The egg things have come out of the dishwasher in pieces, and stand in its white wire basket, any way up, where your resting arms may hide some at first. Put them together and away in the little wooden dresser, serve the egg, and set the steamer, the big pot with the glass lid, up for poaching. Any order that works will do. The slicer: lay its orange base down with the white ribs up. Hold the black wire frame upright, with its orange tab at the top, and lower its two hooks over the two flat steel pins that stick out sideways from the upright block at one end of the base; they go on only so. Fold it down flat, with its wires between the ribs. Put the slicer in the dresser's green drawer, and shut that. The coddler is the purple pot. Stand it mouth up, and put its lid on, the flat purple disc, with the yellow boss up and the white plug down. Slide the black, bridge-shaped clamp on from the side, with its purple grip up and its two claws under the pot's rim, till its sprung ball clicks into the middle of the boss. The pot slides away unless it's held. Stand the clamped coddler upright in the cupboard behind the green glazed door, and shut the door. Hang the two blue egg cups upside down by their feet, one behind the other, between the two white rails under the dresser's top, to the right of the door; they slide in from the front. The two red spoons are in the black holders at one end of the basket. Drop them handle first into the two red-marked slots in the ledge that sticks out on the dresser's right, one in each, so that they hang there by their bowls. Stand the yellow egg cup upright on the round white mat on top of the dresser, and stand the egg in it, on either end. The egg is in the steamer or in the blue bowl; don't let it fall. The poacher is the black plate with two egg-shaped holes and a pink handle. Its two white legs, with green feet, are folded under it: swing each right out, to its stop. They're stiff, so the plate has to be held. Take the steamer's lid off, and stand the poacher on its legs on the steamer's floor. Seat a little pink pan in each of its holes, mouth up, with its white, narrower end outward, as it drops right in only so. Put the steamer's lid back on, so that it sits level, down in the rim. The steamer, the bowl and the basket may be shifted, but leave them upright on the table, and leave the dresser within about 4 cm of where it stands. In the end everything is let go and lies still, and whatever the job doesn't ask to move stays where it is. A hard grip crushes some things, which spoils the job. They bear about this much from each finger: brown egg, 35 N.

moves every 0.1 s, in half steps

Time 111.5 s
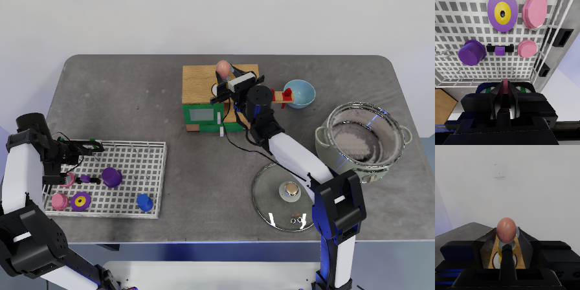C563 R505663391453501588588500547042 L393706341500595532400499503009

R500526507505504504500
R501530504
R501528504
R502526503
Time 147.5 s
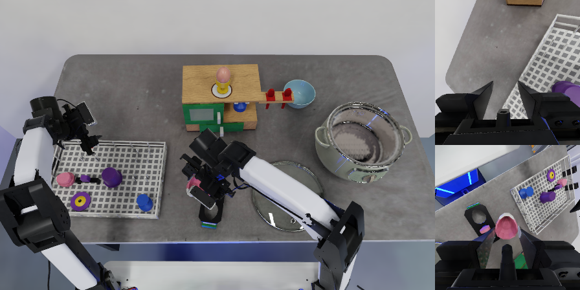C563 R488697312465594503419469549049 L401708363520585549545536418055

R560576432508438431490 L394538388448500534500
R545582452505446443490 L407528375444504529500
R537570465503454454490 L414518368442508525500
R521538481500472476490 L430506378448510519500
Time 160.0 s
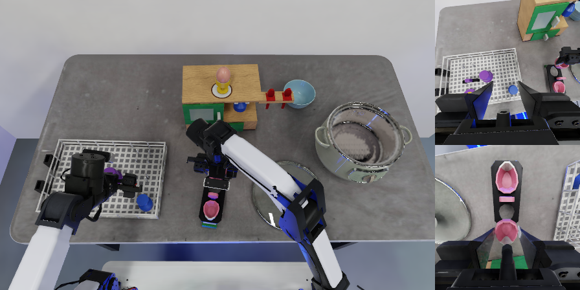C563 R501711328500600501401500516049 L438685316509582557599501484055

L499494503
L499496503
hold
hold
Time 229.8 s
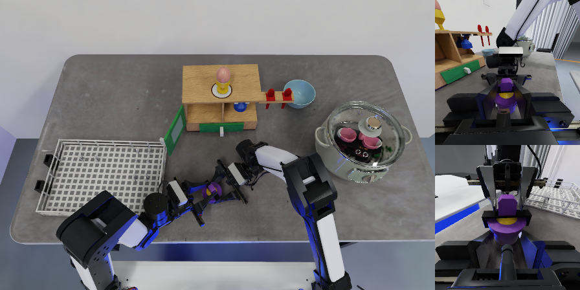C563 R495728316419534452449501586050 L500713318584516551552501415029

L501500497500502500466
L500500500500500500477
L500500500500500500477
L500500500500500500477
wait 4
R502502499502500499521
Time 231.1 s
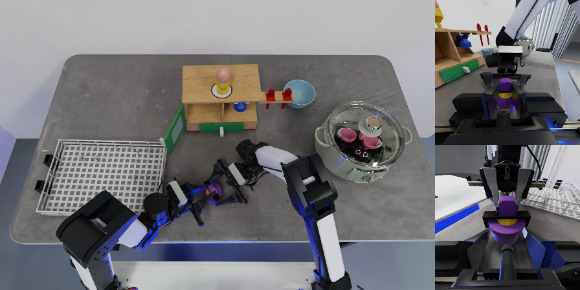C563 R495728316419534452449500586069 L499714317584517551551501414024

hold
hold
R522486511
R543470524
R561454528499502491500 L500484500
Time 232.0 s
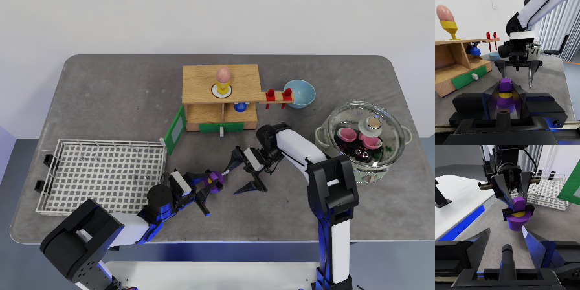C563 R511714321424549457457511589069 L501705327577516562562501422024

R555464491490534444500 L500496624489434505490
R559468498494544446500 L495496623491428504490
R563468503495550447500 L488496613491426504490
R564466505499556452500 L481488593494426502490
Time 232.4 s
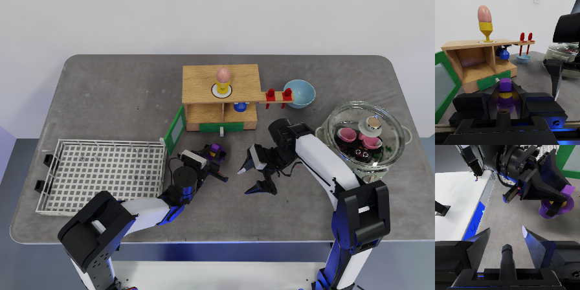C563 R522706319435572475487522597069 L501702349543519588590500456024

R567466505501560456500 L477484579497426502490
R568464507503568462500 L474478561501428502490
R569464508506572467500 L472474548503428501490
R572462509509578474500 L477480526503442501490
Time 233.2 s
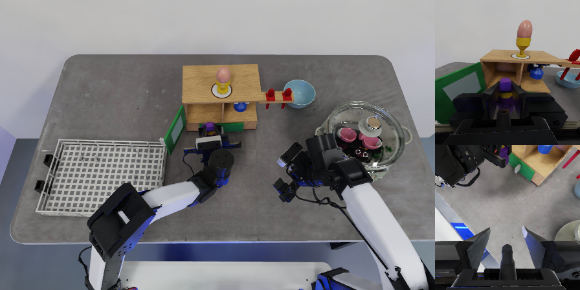C563 R548691318467589532575504566069 L496694362488516598599499512024

R580452503526590502500 L500506500
R564460502523574506500 L502506499
R549466505520556508500 L499506498
R527480508513532505500 L499506498
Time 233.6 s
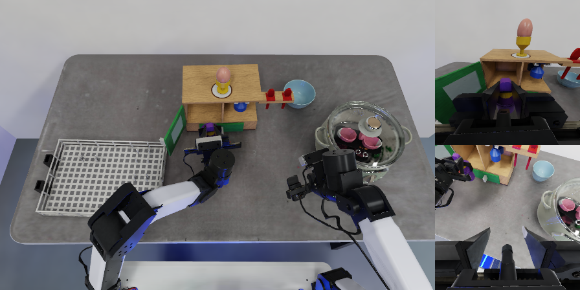C563 R559685316482583552595501531069 L496695362488516598599500512024

R513488508508514502500
R504492509504506499500
R503492508
R503492508
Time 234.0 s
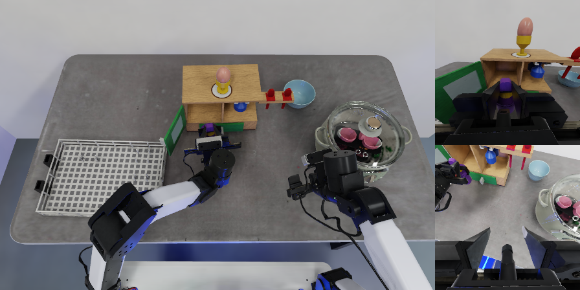C563 R560685316483583553596502528069 L496695362487517598599500513024

R503492508
R501492509
R500494507
R499496503
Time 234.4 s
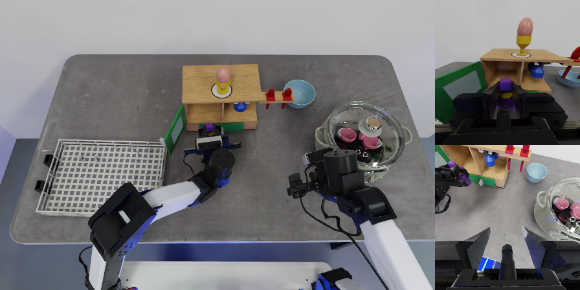C563 R560684317484582555596501527069 L496695362487517598599500513024

hold
hold
L499502523
L498502547502502499490
L494502565
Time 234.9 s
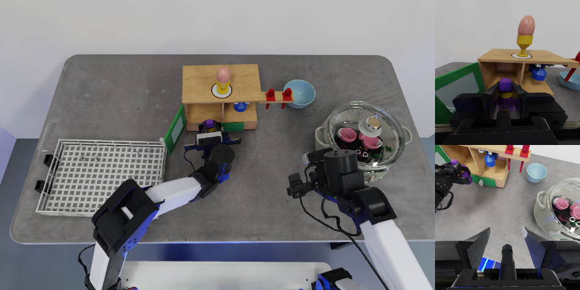C563 R560684317484582555596501527069 L495696367487516598599499513024

L493500571
L494498569
L496500568
L495502564
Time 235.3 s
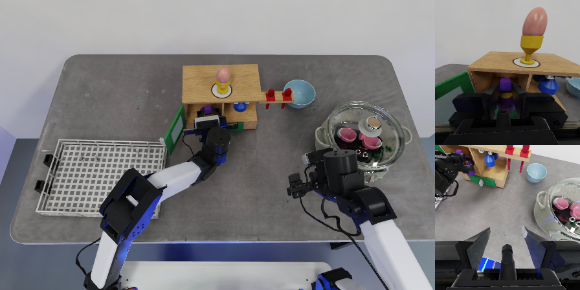C563 R560684317484582555596501527069 L494695380487516598599499513024

L495502559
L496502544
L499502530
L501506516
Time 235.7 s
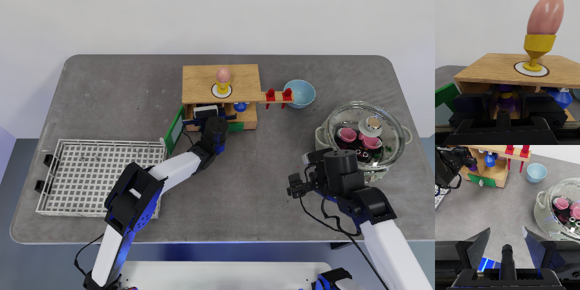C563 R560684317484582555596501527069 L493696388487516598599499513024

L501510509
L501506504
hold
L501496504503502501515
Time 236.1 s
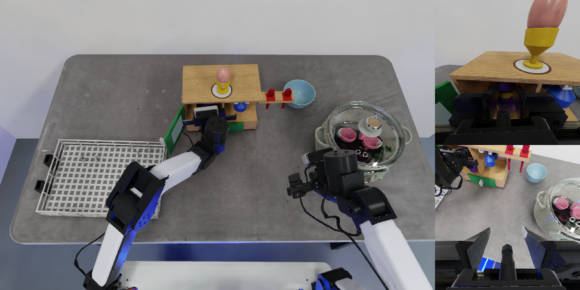C563 R560684317484582555596501527069 L493697388488517598599500513025

L501496504503502501515
L499498503502502499513
L498504501
L500506500
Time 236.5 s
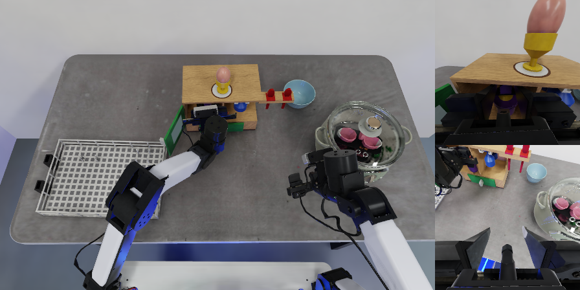C563 R560684317484582555596501527069 L493696388488515598599499512038

L500506500
L500504500
L502500472
L506496445
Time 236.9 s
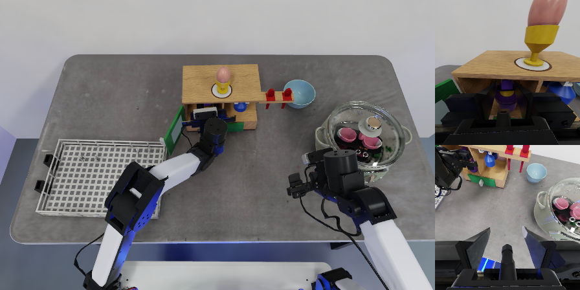C563 R560684317484582555596501527069 L493698385488518598599501512038

L513480420
L516468411505500497500
L509452436499502506500
L508440463493506515500
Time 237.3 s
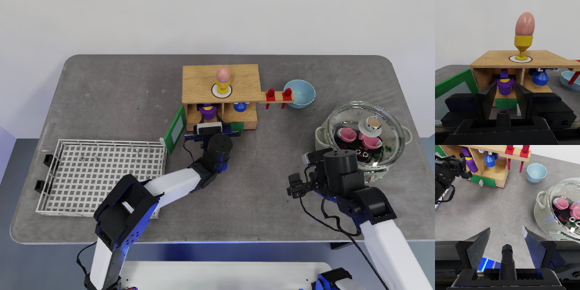C563 R560684317484582555596501527069 L496693372490518598600504509038

L492408503479518534463
L485390527468528549463
L462394526463538555477
L450418508456542557500
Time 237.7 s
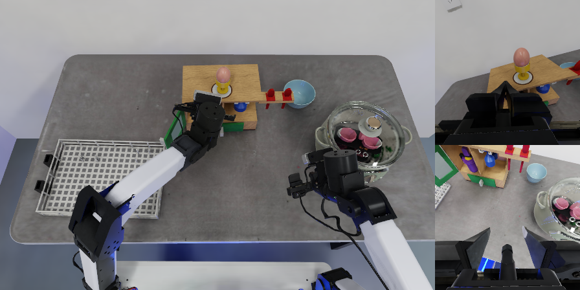C563 R560684317484582555596501527069 L492672377500534594595530489000

L444460497451548556500
L443482491450552551500
L441512485449558542500
L443528481449562535500
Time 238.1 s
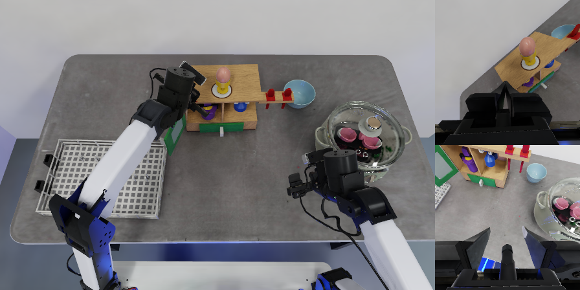C563 R560684317484582555596501527069 L480667377514562577574545450000

L445534465450566522500
L444524451451566514500
L447502434458564500500
L451494422460562488500
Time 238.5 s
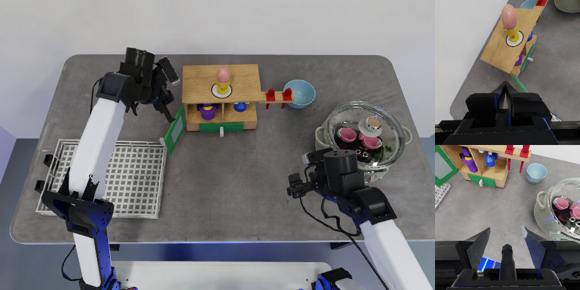C563 R560684317484582555596501527069 L468669370535581548545530416000

L461494425469554480500
L470502431473548475500
L485528457480538478500
L492552478483530483500
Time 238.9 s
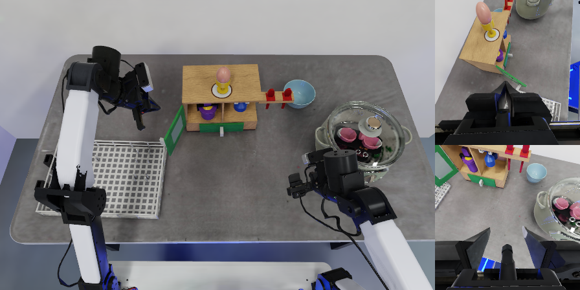C563 R560684317484582555596501527069 L461672360554581523525511404000

L502592499486520490500
L505620507488514496500
L506610508493510500500
L505586504497508499500
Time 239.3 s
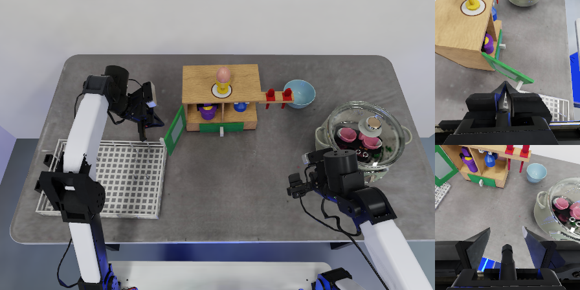C563 R560684317484582555596501527069 L460694360557582511517501402000

L506544501
L506512501
L506494501
L506494498
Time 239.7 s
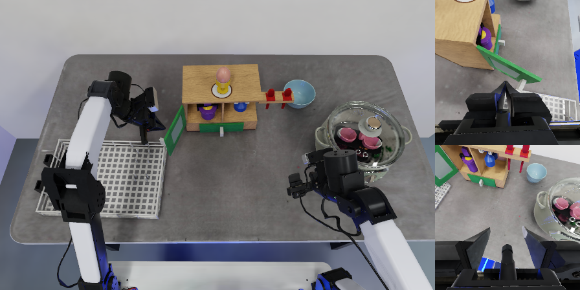C563 R560684317484582555596501527069 L460698361557582510516501401000

L506494498
L505494497
L505496497
L505496497
L503496498
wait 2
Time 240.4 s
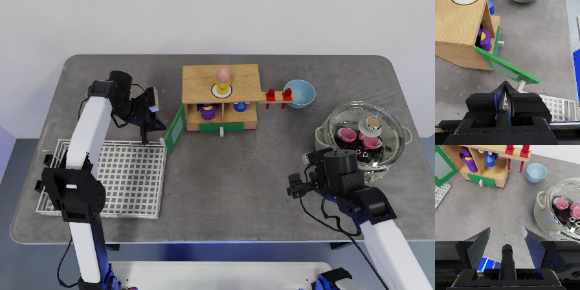C563 R560684317484582555596501527069 L461698360557581510516501401000

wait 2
L526498485500482500500
L552500466500464500500
L582494475503446501500
L593494494504436499500
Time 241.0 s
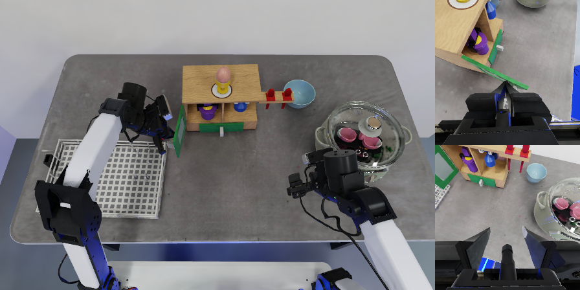C563 R560684317484582555596501527069 L472698354553582521536501407000

L597496518502432499500
L597494535501430497500
L583494557501428497500
L574498573502430496500
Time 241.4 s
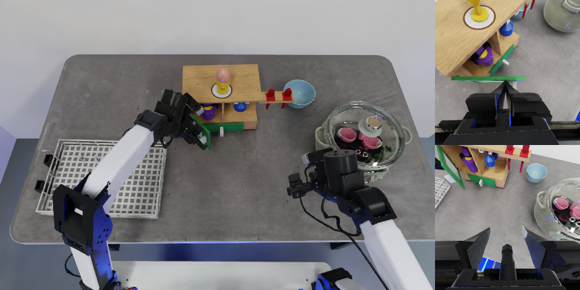C563 R560684317484582555596501527069 L490697359541582540569501428000

L550500572502440499500
L531500566502450499500
L516500552502462499500
L510502546502468499500
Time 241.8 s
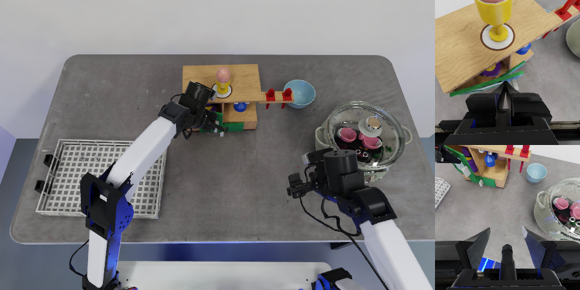C563 R560684317484582555596501527069 L497696370529582550586500449000

L503502529503480501500
L499504516503490501500
L498502508
L498502508
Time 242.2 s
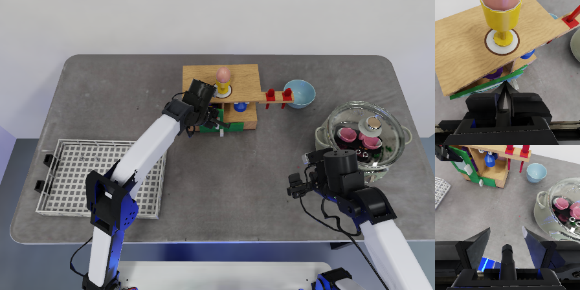C563 R560684317484582555596501527069 L497696371527581551588500453000

L498502508
L498502508
L498502508
L499502506
L498502504
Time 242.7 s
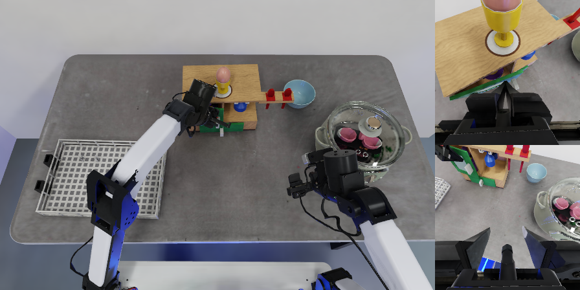C563 R560684317484582555596501527069 L498697372527581552589500454000

hold
hold
hold
L497500507
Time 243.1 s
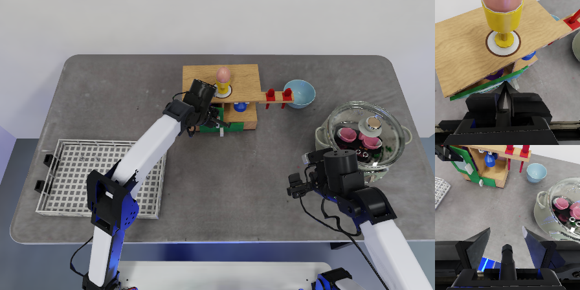C563 R560684317484582555596501527069 L498697372526581553589501454000

L499500513
L498500511
L498500511
L496500512
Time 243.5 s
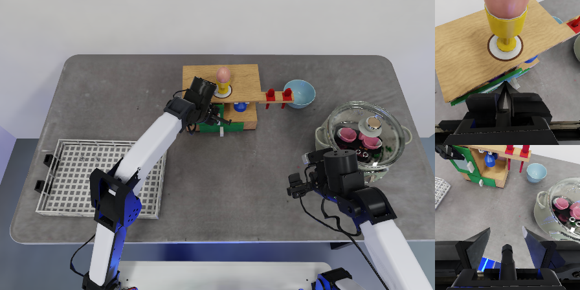C563 R560684317484582555596501527069 L498697375526581553589501455000

L496500512
L498500511
L497500517
L500500500
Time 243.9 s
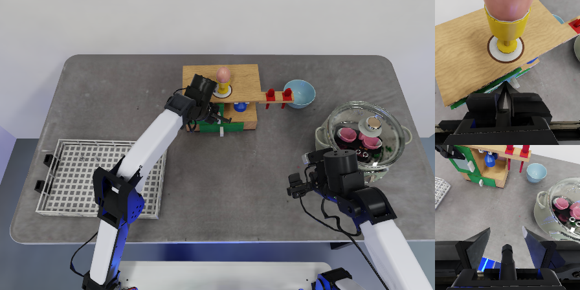C563 R560684317484582555596501527069 L498697375526582551589500454000

L500500500500500500500
hold
L501492502
hold
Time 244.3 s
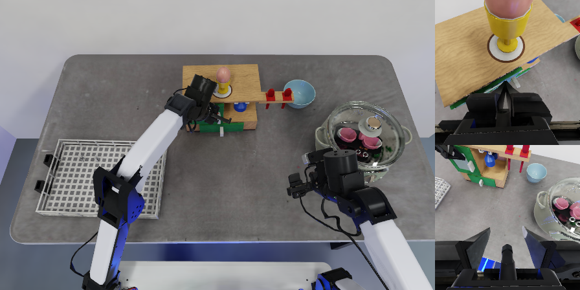C563 R560684317484582555596501527069 L498697375526582551589500454000

hold
hold
L501488477
L502480453
L504476442
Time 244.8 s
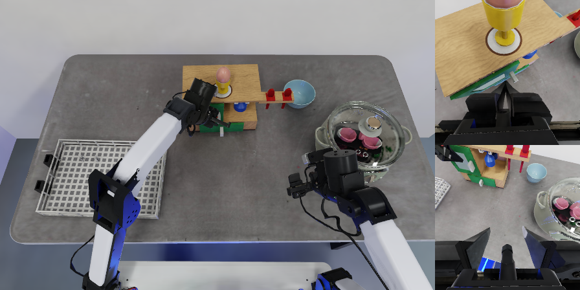C563 R560684317484582555596501527069 L497696371525582551589501454000

L506474449
L502488472
L501494487
L498498494
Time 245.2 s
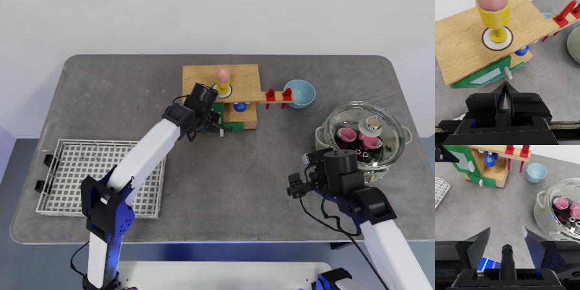C563 R560684317484582555596501527069 L498694366526582552589501454000

L498498494
L500498493
L500496493
L499498496
L499500496
hold
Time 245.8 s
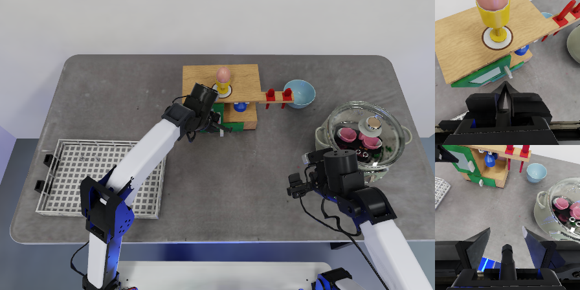C563 R560684317484582555596501527069 L498693366526582551589501454000

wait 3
L501490473500500500540
L503482447500500500540
L505468423502500499540
L504464415502500499530
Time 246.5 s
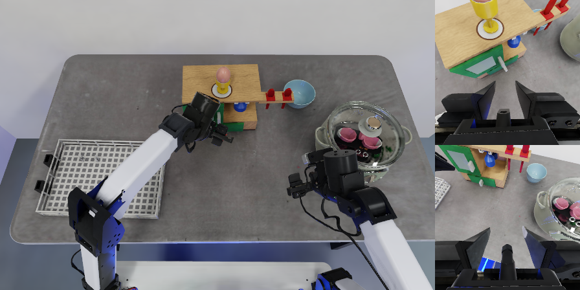C563 R560684317484582555596501527069 L499690354526582550588500453049

L501470431502498499517
L499480450500498500507
L496494476
L497500492
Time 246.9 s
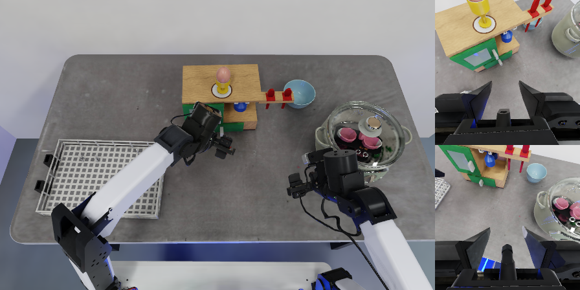C563 R560684317484582555596501527069 L499686345527582551589500453060

hold
hold
hold
hold
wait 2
